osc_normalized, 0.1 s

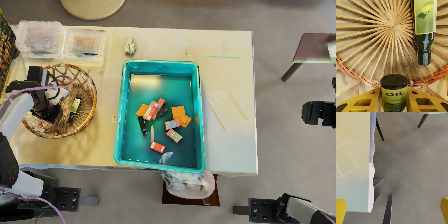R 274 -438 312, 44 3 -90, 3 -100 -2, 93. L 282 416 71, -1 3 -100, -36 -93 -2, 20. Camera -7 -13 1116, 30 2 -95, 6 -100 0

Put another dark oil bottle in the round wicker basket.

[0.000, 0.000, 0.000, 0.000, 0.000, 0.000, -1.00, -0.002, 0.001, -0.046, -0.002, 0.002, -0.004, 0.64]
